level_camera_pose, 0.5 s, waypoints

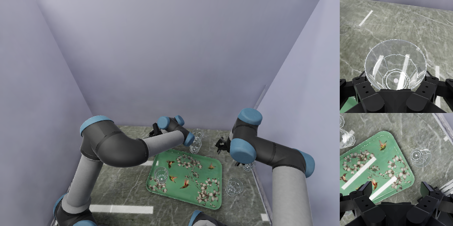R 289 678 370, -1 100 -3, 73 -1 -69, 85. L -139 904 594, -73 66 -18, -24 0 97, 75. Camera 980, 1 71 71, 100 -1 0
R572670343499600497573499431085 L465726399427566482476500597075

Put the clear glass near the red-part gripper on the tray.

L465720399427566482476500597060
